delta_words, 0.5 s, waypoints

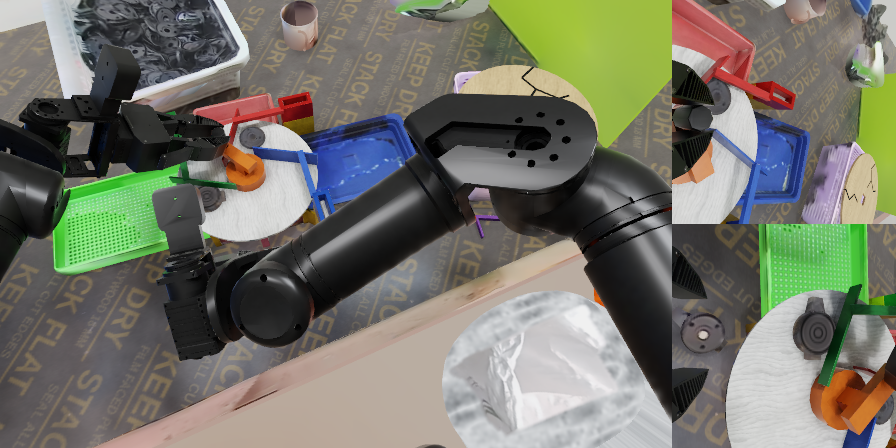R -175 640 243, -15 85 51, 96 1 28, 57. L -184 569 429, 70 57 43, 53 0 -85, 21. Camera 705, 0 90 44, 100 0 0

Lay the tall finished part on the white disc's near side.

R left 4 down 47 away 18 tipaway 0 open 1 L close 21
